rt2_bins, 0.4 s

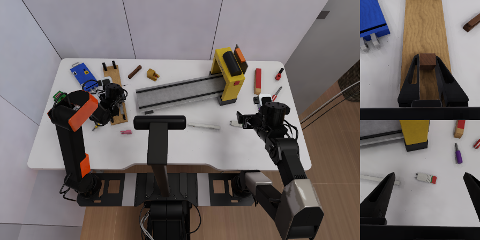R 217 -323 190, 79 2 -62, 3 -100 0, 97. L 427 260 31, 84 21 -51, 25 -97 2, 20. Camera -178 -37 896, 46 -2 -89, -1 -100 2

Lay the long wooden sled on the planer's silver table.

0 128 128 128 128 128 128 0 129 129 145 128 128 127 255
